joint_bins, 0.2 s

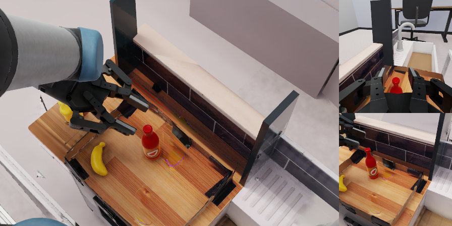R joints -140 -82 137 -97 -153 143, 258 108 141, 32 -90 -30, -94 -33 -2, 40. Camera 35 -192 852, 34 32 -89, 69 -72 0

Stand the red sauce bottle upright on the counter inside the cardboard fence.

128 128 128 128 128 128 120
